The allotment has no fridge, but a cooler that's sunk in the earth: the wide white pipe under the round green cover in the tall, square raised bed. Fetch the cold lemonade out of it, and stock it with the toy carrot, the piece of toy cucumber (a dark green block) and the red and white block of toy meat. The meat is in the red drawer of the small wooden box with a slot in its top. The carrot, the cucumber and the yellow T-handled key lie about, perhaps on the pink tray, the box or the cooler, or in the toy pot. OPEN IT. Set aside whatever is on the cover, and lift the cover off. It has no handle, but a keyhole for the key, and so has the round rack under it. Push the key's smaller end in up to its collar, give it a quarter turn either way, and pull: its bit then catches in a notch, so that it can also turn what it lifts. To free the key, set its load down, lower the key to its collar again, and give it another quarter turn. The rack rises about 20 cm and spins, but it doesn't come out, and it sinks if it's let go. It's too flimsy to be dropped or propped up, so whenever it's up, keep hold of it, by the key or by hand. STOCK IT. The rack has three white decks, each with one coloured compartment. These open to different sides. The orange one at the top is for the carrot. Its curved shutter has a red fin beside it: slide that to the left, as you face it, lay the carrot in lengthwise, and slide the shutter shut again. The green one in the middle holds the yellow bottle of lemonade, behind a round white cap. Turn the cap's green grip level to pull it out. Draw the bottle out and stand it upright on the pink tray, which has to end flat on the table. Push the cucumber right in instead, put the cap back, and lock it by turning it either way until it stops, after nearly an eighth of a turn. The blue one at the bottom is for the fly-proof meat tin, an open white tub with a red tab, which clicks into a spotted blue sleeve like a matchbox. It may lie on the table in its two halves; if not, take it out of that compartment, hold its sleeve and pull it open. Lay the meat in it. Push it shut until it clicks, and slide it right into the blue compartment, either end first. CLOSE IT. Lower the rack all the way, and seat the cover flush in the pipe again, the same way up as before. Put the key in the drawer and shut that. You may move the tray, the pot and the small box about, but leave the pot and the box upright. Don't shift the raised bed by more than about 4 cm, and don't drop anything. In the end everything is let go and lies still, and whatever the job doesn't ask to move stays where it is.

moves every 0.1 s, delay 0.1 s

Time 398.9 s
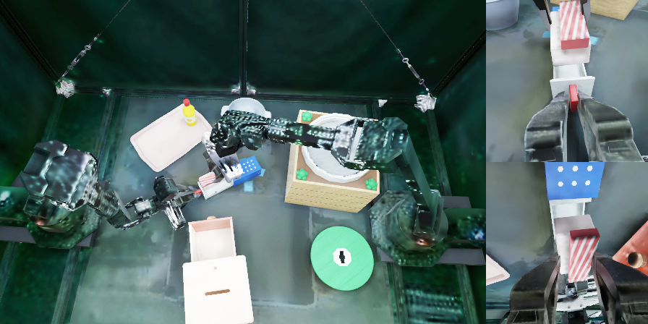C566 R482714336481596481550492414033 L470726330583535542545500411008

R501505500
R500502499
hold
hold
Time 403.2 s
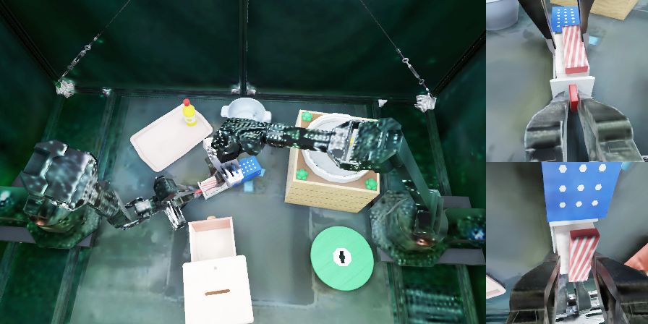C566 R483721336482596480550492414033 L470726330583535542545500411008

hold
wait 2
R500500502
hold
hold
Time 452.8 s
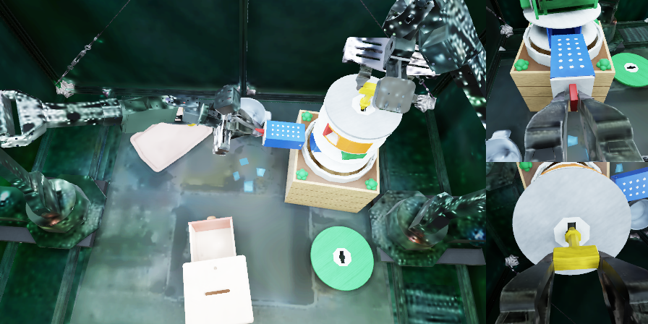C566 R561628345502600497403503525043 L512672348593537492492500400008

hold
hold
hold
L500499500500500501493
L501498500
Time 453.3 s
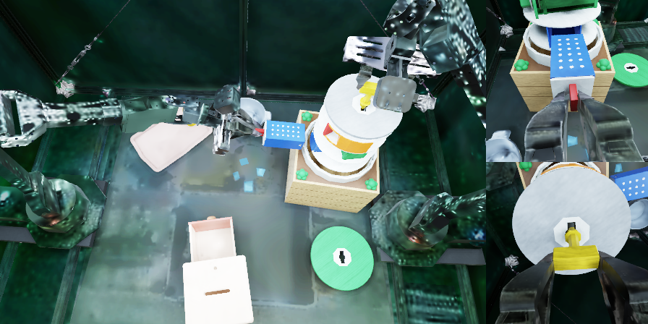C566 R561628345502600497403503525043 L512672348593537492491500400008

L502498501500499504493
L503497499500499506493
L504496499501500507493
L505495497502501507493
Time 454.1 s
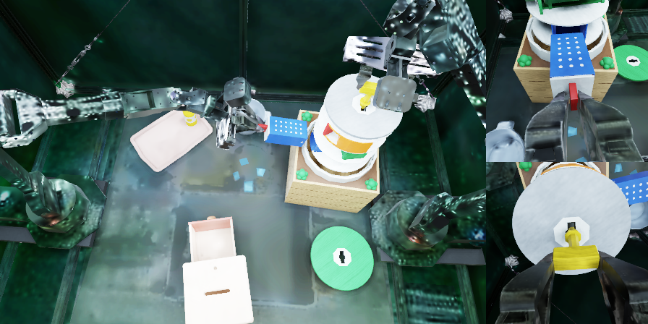C566 R561628345502600497403503525043 L513670350587549494494499400008

L505498497502501505493
L504499497502501504493
L503499497
L503501496
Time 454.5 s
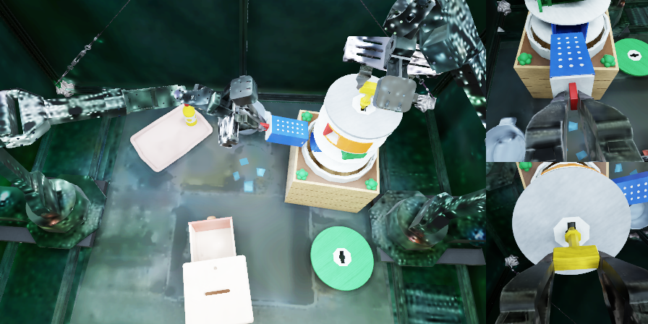C566 R561628345502600497403503525043 L514669350584554494494500400008

L503500497
L503500496
L503500496
L502499497
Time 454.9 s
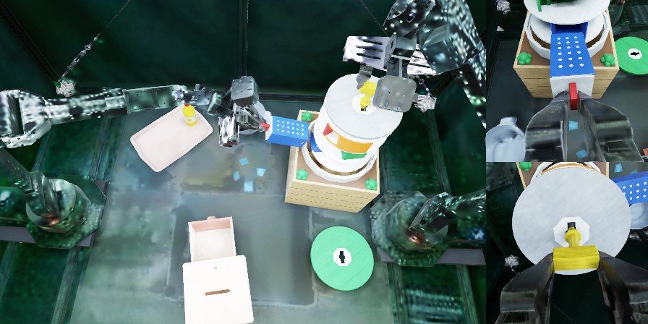C566 R561628346502600497403503525043 L514669349583555494493500400008

L502500498
hold
hold
hold
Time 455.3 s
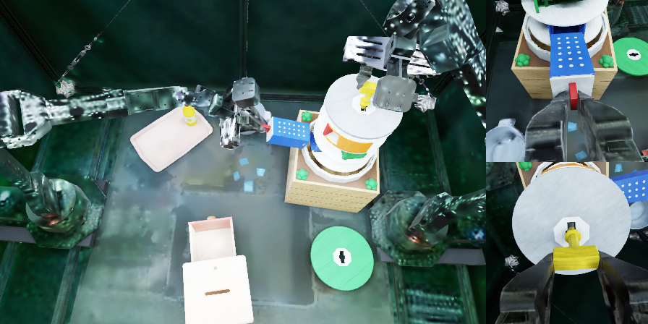C566 R561628346502600497403503525043 L514669349584555494493500400008

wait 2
L500502499
L501502499
L502502499501501501493
L504502498
L504501497
L505499498
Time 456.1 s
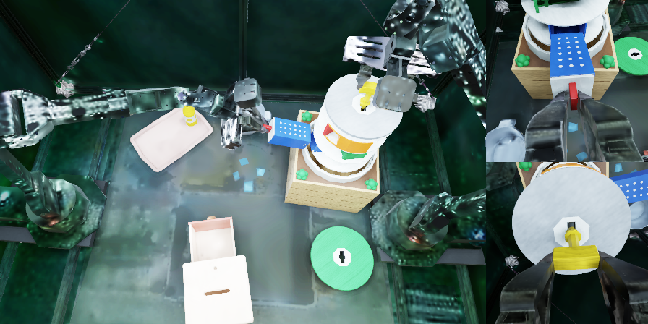C566 R561628346502600497403503525043 L515669349583555495493501400008

L505500499
L505500499
L505499499
L503500499
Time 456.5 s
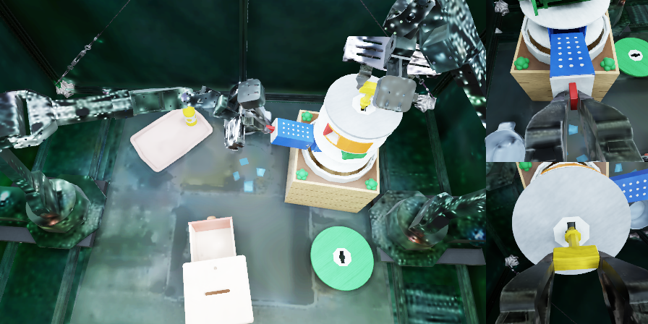C566 R561628346502600497403503525043 L517669349583555494493501400008

L502500498
L501501498
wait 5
L501499500
L500498499
L500500499499500499493
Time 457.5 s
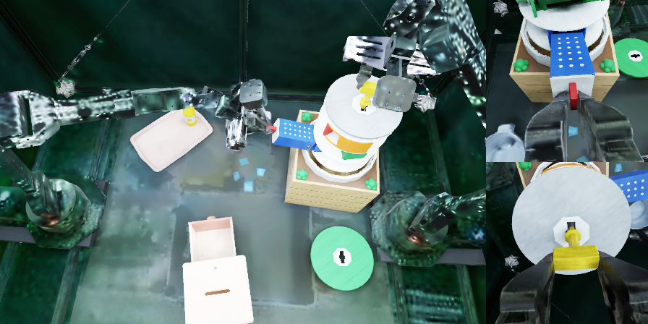C566 R561628346502600497403503525043 L518669348583555494492501400008

L500498500500500498493
L500498501500500497493
L499499501500500497493
L498500501
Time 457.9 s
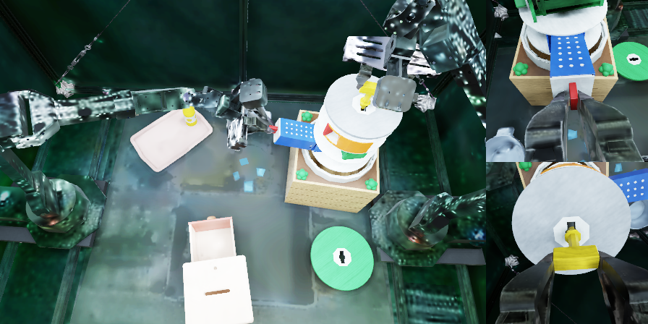C566 R561628346502600497403503525043 L519669348585553493492501400008

L498501500499499498493
L498500501500499497493
L498500501500499497493
L497500501
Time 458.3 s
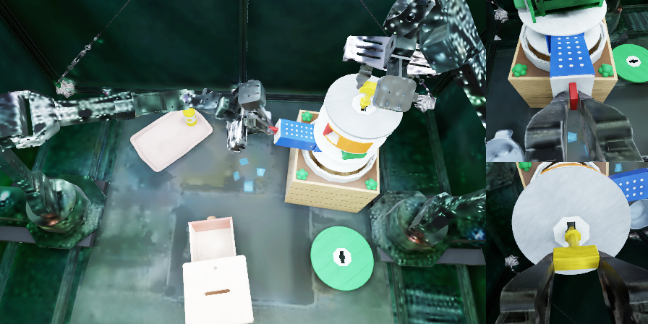C566 R561628346502600497403503525043 L519669348586551493492500400008

L498498501
L498497501
L498497501
L499497501500500498493
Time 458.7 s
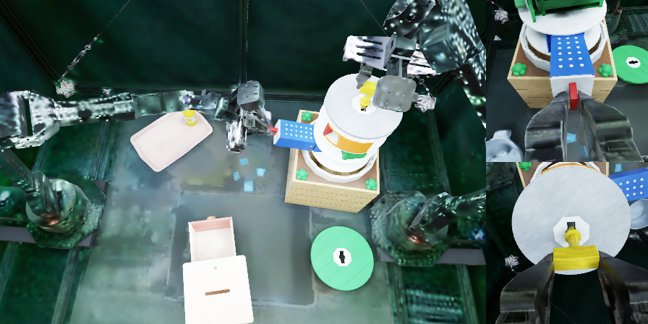C566 R561628346502600497403503525043 L519669347586550493492500400008

hold
L501499502
L502500501500500498493
L503500502
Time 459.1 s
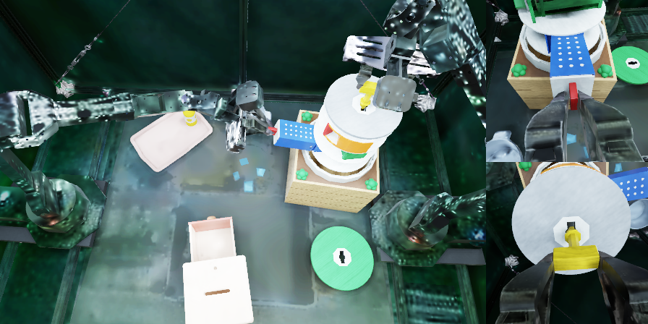C566 R561628346502600497403503525043 L518669347587549493492500400008

L505500502
L506501501500500498493
L507503501
L506504500499500498493
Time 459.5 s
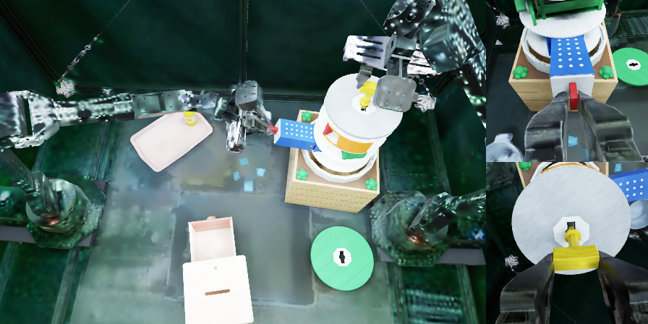C566 R561628346502600497403503525043 L519669348588547493492501400008

L506503500
L505503500
L504504500
L503505500
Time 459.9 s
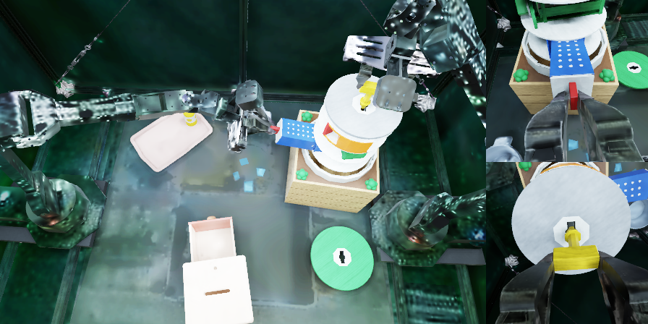C566 R561628346502600497403503525043 L520669348589546493492500400008

L504503499
L503504499
L502502499
L501502499
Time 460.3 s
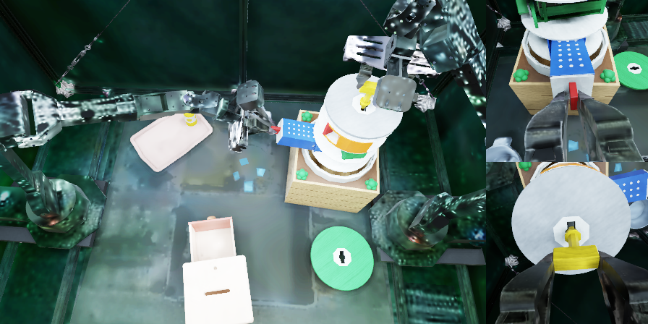C566 R561628346502600497403503525043 L520669348589546493492500400008

L501501499
hold
L500502499
L500502499
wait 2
L500503499500500499493
L500503500500500497493
L500505501499499495493
L499505501499499494493
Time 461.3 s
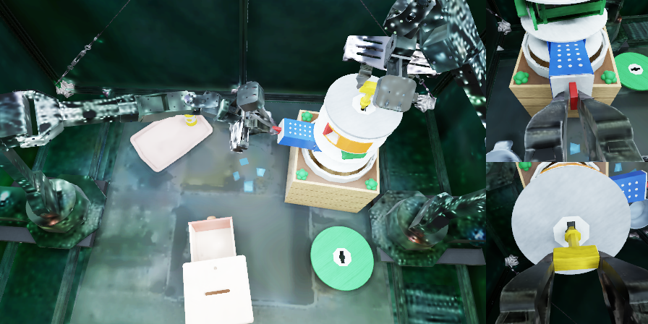C566 R561628346502600497403503525043 L521670348590543493491502400008

L499506500498499494493
L500505500497499494493
L500505500497499493493
L500505500497499493493
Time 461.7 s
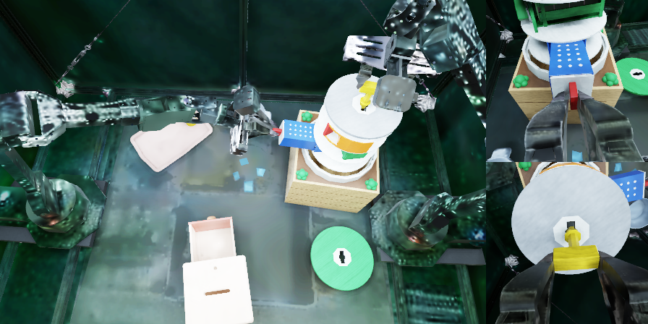C566 R561628346502600497403503525043 L521672348593536493491503400008

L500506500497499493493
L500506501497499494493
L500506501497499494493
L501504501497499494493
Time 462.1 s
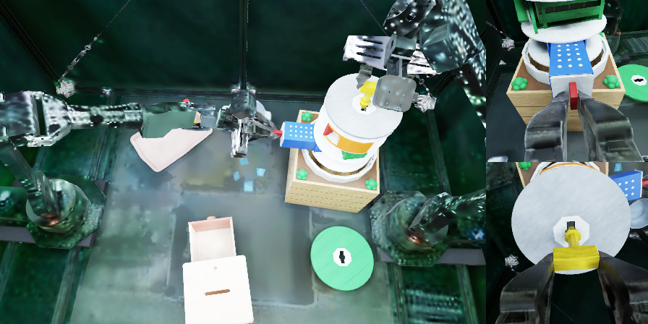C566 R561628346502600497403503525043 L522674348595529493492502400008

L501504501498499495493
L502503500498500497493
L503502500
L504501500
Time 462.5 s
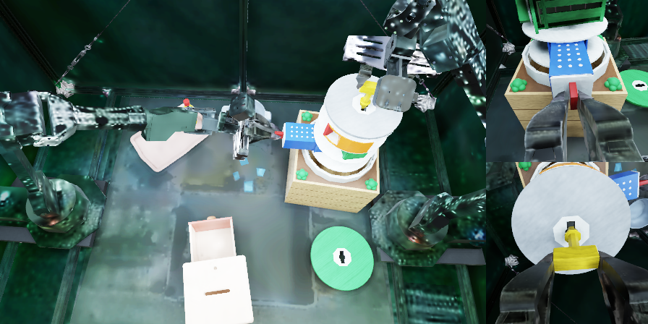C566 R561628346502600497403503525043 L523675348597525493492501400008

L504501500
L504500500
L503500500
hold
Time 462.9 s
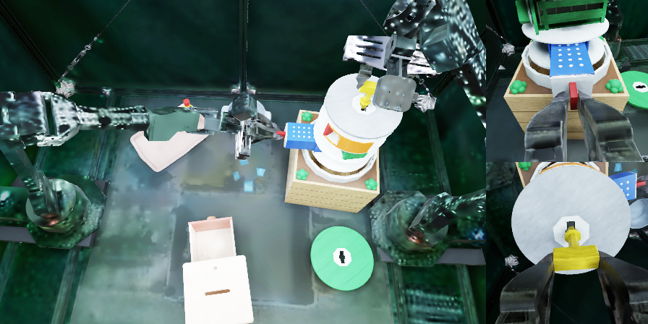C566 R561628346502600497403503525043 L524675348597524493492501400008

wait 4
L501500499
L502499499
L504500499500499500493
L505500499
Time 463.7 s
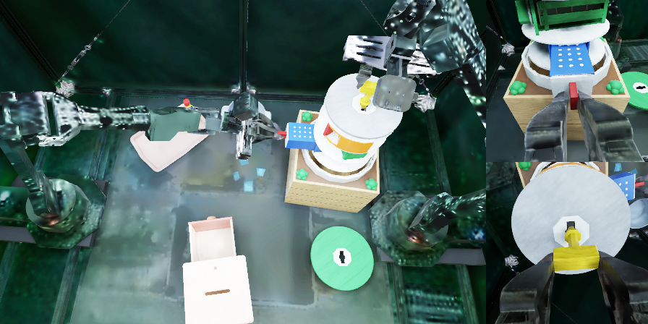C566 R561628346502600497403503525043 L525675348597524493492500400008

L507499499
L507500500
L508500499
L509500499
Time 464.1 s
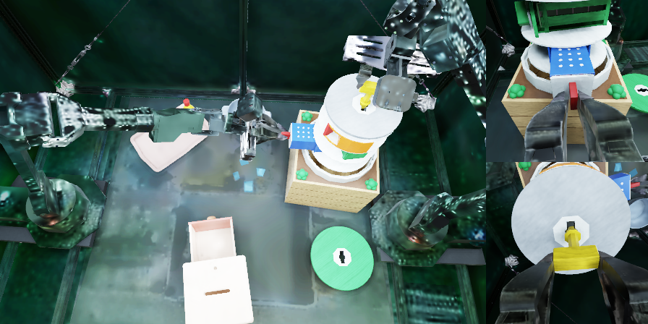C566 R561628346502600497403503525043 L527675348597524493493500400008

L506500500
L506499500
L507499500
L505499500
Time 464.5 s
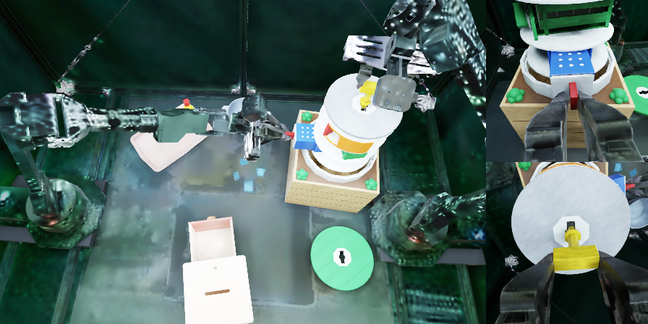C566 R561628346502600497403503525043 L530675347597524494493500400008

L504499500
L503499500
L503500499
L501498500
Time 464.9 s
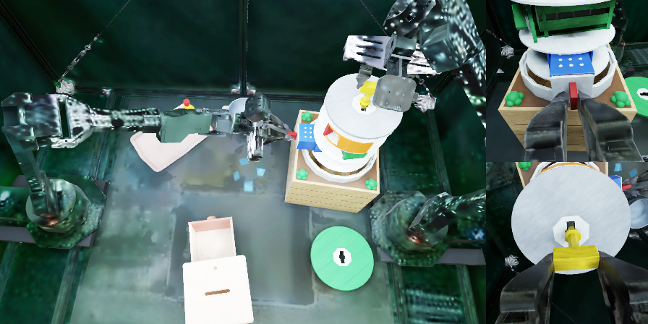C566 R561628346502600497403503525043 L531675347597524494493500400008

hold
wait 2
L501500500
L502500500
L505499498500499500493
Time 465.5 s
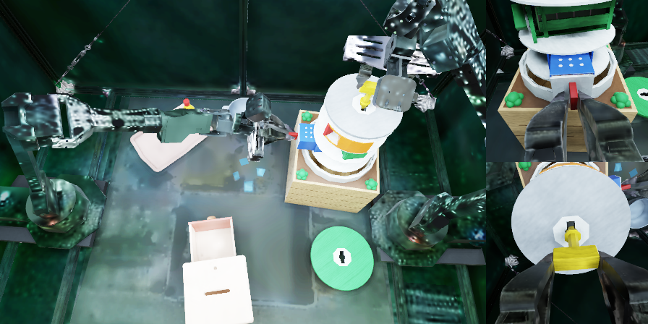C566 R561628346502600497403503525043 L532675347597524494493500400008

L506499499
L508499499500499501493
L509499499
L511499500
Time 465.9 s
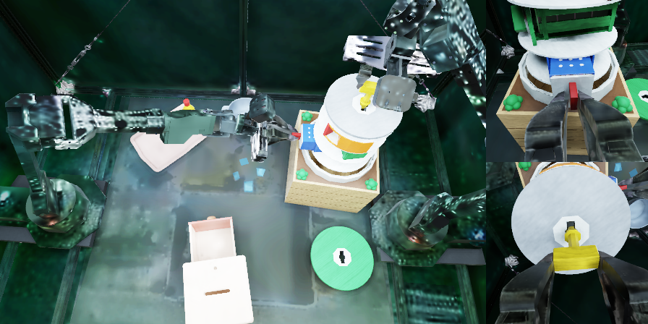C566 R561628346502600497403503525043 L534675347597525495494500400008

L511499500
L512500499
L512500499
L512500499
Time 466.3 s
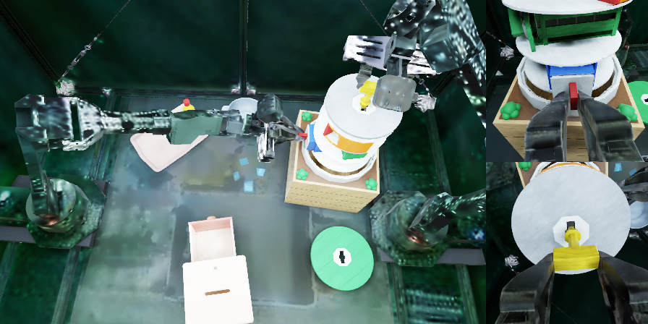C566 R561628346502600497403503525043 L538675347597525495495500400008

L510500501
L508500500
L507499500
L508499500
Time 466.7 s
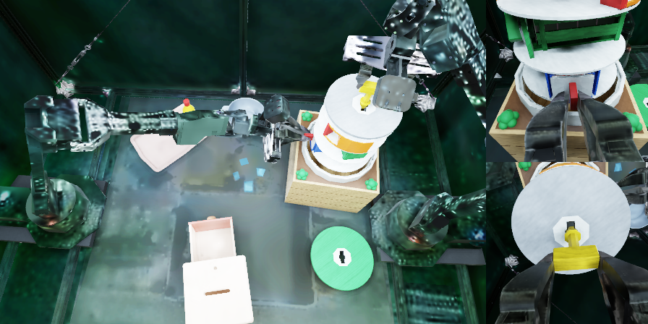C566 R561628346502600497403503525043 L541675347597525495495500400008

L507500499
L505499500
L504499500
L503499500
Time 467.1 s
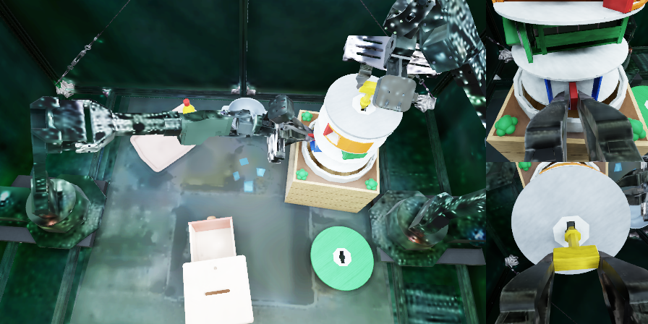C566 R561628346502600497403503525043 L543675346597525495494500400008

hold
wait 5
L501500500
L502498500
L503500499
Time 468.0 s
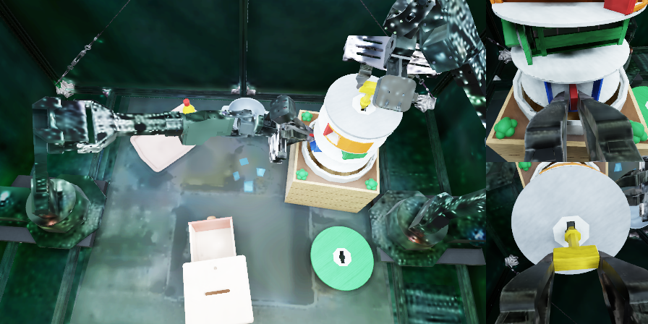C566 R561628346502600497403503525043 L544675346597525495495500400008

L504498500
L505500499
L505499499
L506498499
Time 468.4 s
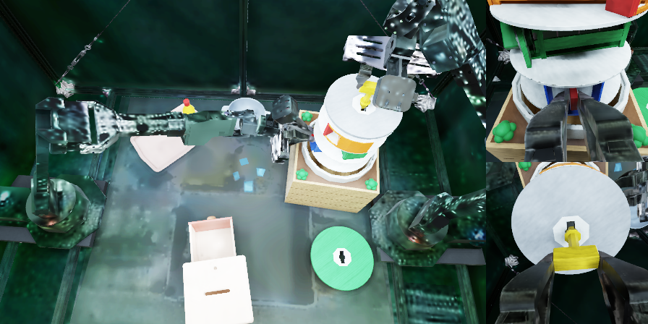C566 R561628346502600497403503525043 L546675346597525495495500400008

L506499500
L504499500
L503499500
L502499500
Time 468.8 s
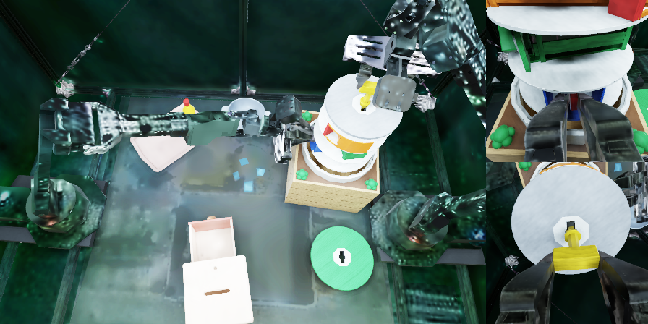C566 R561628346502600497403503525043 L547675346597525495495500400008

L502498500
L502500499
L502499499
L502498500
L502499500
hold
hold
L502499500
L502499500
L502499500
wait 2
L502499500
L502499499
L502499500
L502499500500500500514
L502499500500500500513
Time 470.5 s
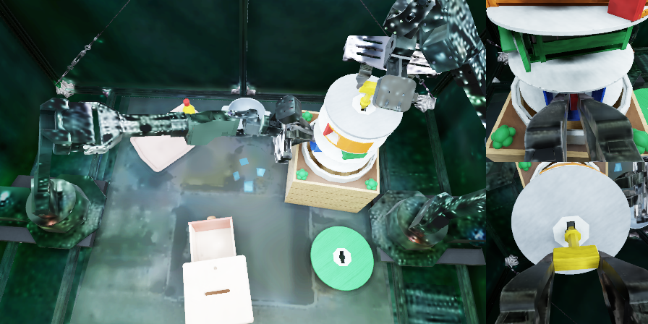C566 R561628346502600497403503525043 L547675346597526495494501400009

L501499500500500500510
L500496500
L500496500
L500496501
L496497501
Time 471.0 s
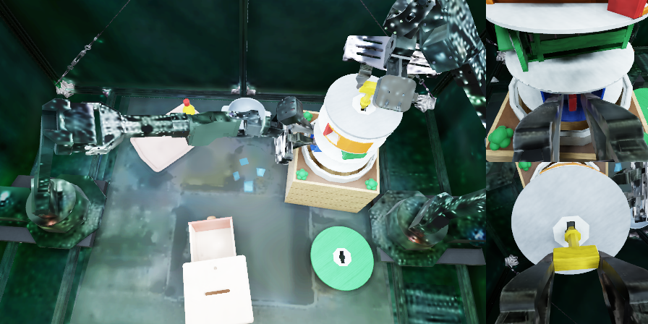C566 R561628346502600497403503525043 L548676346596526495494501400019

L491498500
L482498501
L477495500
L480493502
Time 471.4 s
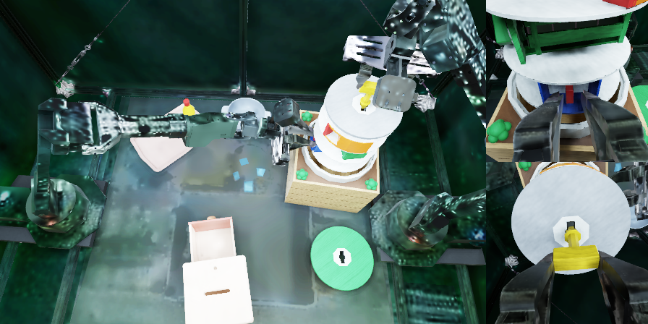C566 R561628346502600497403503525043 L545677345596527494494500400019

L481494505
L482496505
L483497505
L485497505
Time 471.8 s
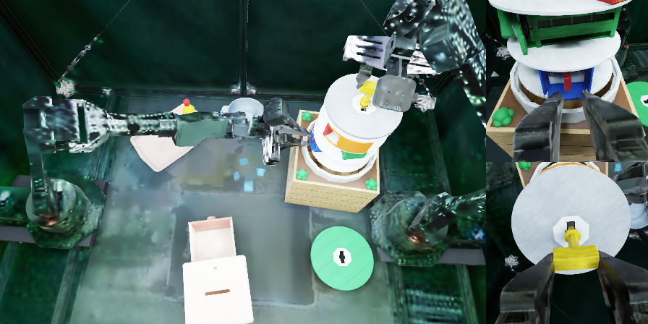C566 R561628346502600497403503525043 L540676345596526494494500400019

L486497504
L489497504
L490498504
L489497505
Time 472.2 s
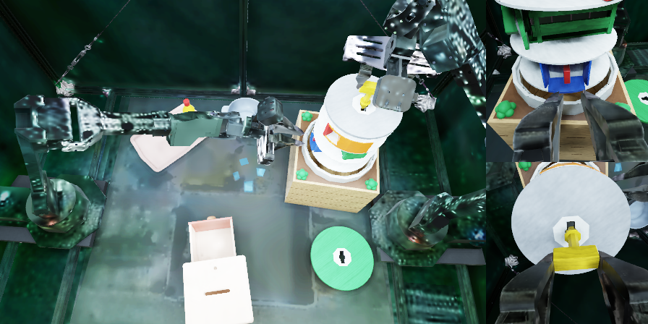C566 R561628346502600497403503525043 L537676345596526494494500400019

L488498505
L491497505
L493499504
L495499504
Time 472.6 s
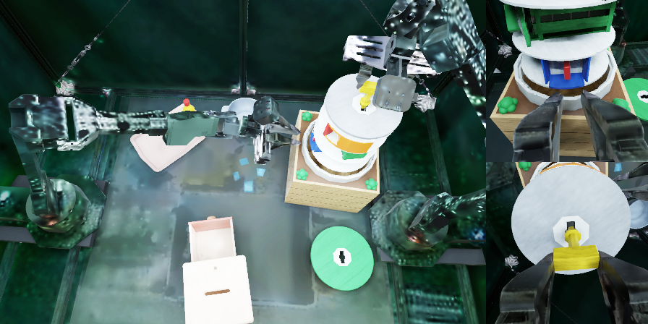C566 R561628346502600497403503525043 L535676346596526494494500400019

L495499504
L495499504
L495499504
L496498504
L498499502
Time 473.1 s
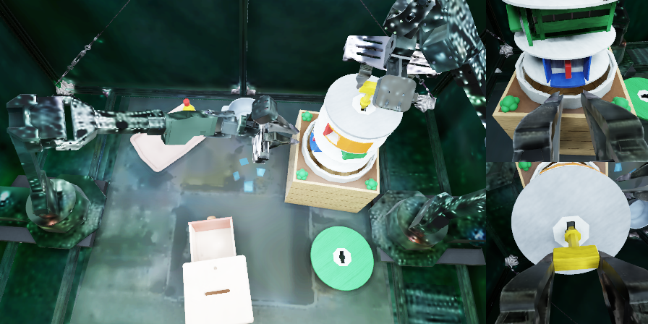C566 R561628346502600497403503525043 L534675346596526494494500400019

hold
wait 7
R500506499 L500498498499502500508
R500511499 L500496497497504500508
R500523500 L500491493494510500505
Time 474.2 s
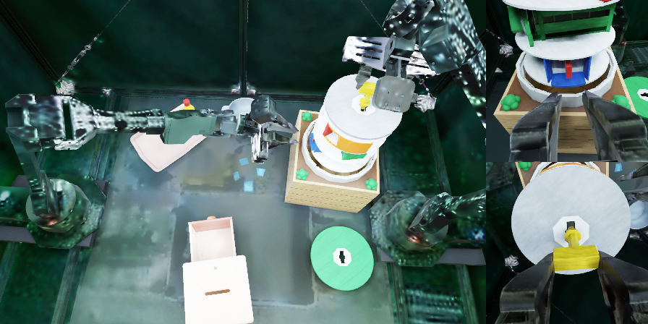C566 R561629346502600497403503525043 L534676346596527493493500400025

R500532499 L499485492493514500500
R500539500 L496486489492517502500
R501542499 L494488487492517505500
R500530500 L496494490495512504500
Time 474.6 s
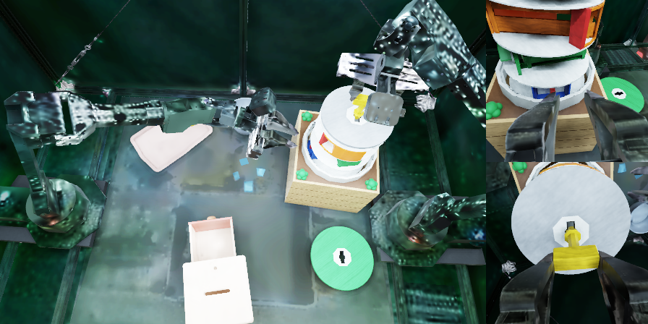C566 R561640346502600497403502525043 L532672342593527475477488403027

R500530499 L494499489496512506500
R501535499 L491501487495513509500
R500527500 L494502490496509508500
R500529499 L491505490497509510500
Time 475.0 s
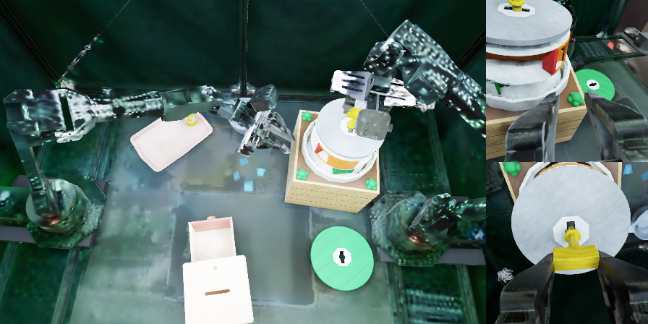C566 R561651346502600497403502526043 L528670337585533459464480409027

R501534499 L487507489496509513500
R501526499 L490506492497507510500
R500529499 L487507493498506512500
R500534499 L484508491498506515500
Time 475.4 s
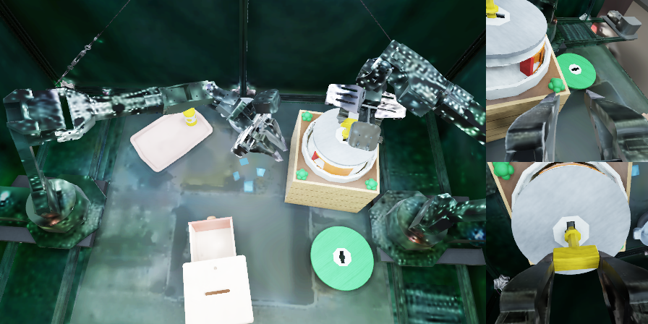C566 R561661346502600497403502526043 L524672333575542449458471414027

R501534499 L479509490500505518500
R501531499 L478508490502504519500
R502524499 L478507491504502519500
R500519499 L479506491505500519500
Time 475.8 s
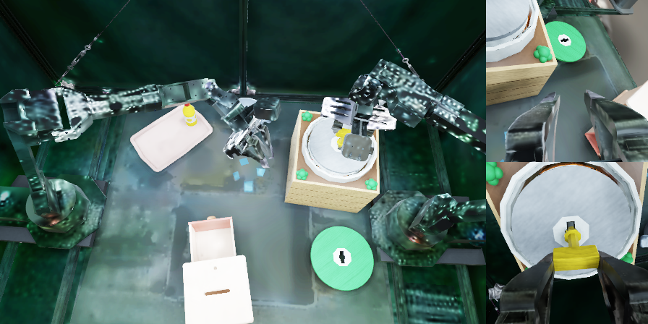C566 R561672346502600497403502526043 L515677330560559446463461416027

R501515499 L481506493507497519500
R502514499 L482506495509496518500
R502511499 L485504497510493516500
R501508499 L486503498511491515500
